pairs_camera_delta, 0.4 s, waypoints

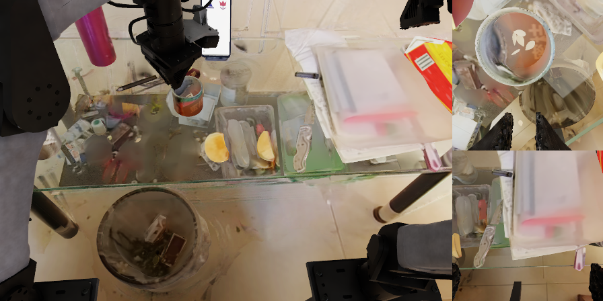R 290 -177 430, -5 7 100, 100 -2 6, 94. L -101 -134 612, -4 54 84, 71 61 -36, 19. Camera 558, 5 -54 -84

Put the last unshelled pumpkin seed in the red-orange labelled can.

R: position x=+0 y=+0 z=+0 | L: position x=-76 y=+81 z=+19 rotation rx=+0.1 ry=-10.9 rz=-16.1 grip=-1
